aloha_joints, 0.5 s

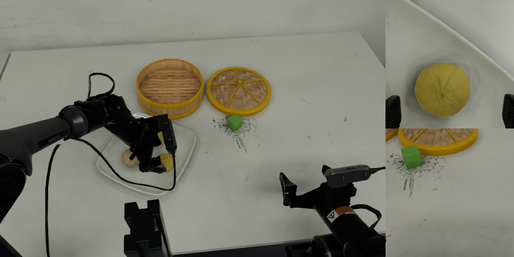R joints 2 1 1 1 26 -2, 167 -286 120, 91 8 -41, 9 -100 0, 100. L joints -32 100 -63 -26 47 69, 277 52 79, 3 -39 -92, -99 -11 2, 75. Camera -114 4 721, 59 -6 -81, -10 -99 0
[-0.560, 1.743, -1.104, -0.458, 0.816, 1.208, 0.75, 0.042, 0.011, 0.014, 0.024, 0.461, -0.033, 1.00]

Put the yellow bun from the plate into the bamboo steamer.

[-0.569, 1.799, -1.087, -0.491, 0.740, 1.248, 0.77, 0.042, 0.011, 0.014, 0.024, 0.461, -0.033, 1.00]
